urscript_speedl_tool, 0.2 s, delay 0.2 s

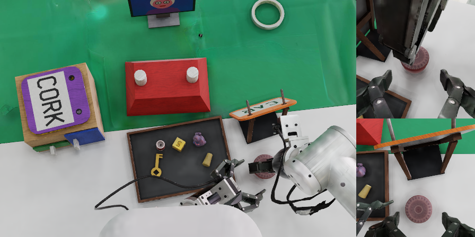R 233 1236 201, -7 99 12, 99 6 12, 82. L 187 1264 179, 64 64 43, 56 0 -83, 85. Camera 1314, 0 97 26, 100 0 0

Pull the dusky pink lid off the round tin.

speedl(in_tool([-0.007, 0.006, 0.004, 0.00, 0.00, 0.01]), a=5) # right
rq_move(76) # right
speedl(in_tool([-0.005, -0.001, 0.000, 0.00, 0.00, 0.00]), a=5) # left
rq_move(72) # left
